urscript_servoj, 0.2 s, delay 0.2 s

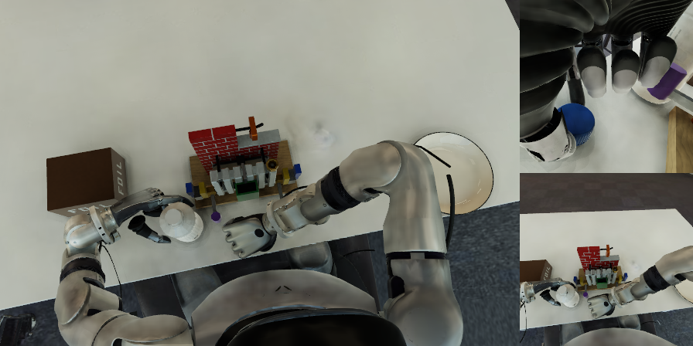R joints -83 -20 130 -12 -47 8 -16, 154 45 10, 19 8 -98, 48 -88 2, 29, tips -6 -70 137, -7 -113 137, 3 -76 82, 19 -75 79, 34 -83 75. L joints -10 46 -32 58 -34 -81 -60, 187 179 65, -44 -69 -57, 78 -61 13, 68, tips -16 58 136, -16 140 130, 1 81 78, 15 83 79, 31 83 74. Camera 83 26 718, 28 -2 -96, -8 -100 0
servoj([-1.4438, -0.3550, 2.2669, -0.2038, -0.8149, 0.1441, -0.2733]) # right
rq_move(166) # right
set_thumb([-0.006, -0.070, 0.137]) # right
set_index([-0.007, -0.113, 0.137]) # right
set_middle([0.003, -0.076, 0.082]) # right
set_ring([0.019, -0.075, 0.079]) # right
set_little([0.034, -0.083, 0.075]) # right
servoj([-0.1760, 0.8074, -0.5605, 1.0108, -0.5909, -1.4075, -1.0506]) # left
rq_move(53) # left
set_thumb([-0.016, 0.058, 0.136]) # left
set_index([-0.016, 0.140, 0.130]) # left
set_middle([0.001, 0.081, 0.078]) # left
set_ring([0.015, 0.083, 0.079]) # left
set_little([0.031, 0.083, 0.074]) # left

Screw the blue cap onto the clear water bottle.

servoj([-1.4841, -0.3847, 2.2457, -0.2566, -0.7945, 0.1300, -0.2580]) # right
rq_move(199) # right
set_thumb([-0.007, -0.070, 0.137]) # right
servoj([-0.1760, 0.8087, -0.5605, 1.0108, -0.5909, -1.4056, -1.0485]) # left
rq_move(41) # left
